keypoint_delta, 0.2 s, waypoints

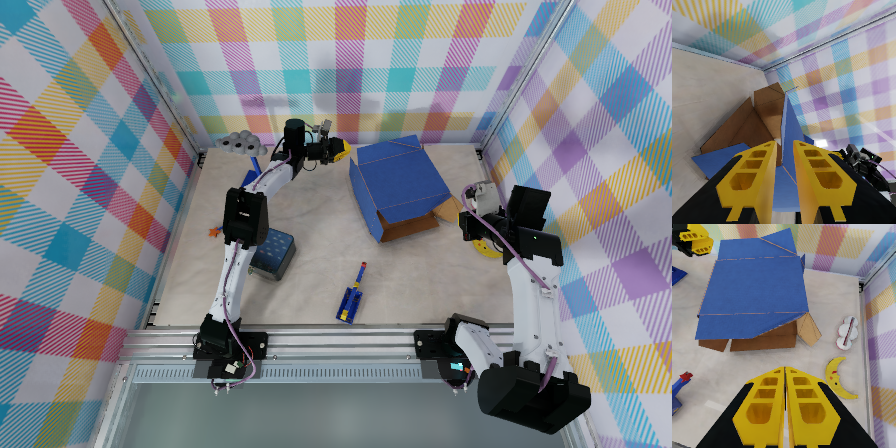R 322 625 388, -18 68 71, 97 0 25, 0. L 25 679 682, 98 12 18, 18 -93 -32, 17. Camera 850, -1 86 51, 100 2 0

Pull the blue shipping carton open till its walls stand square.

R500500500500499500500500500 L514508504500488499501497501
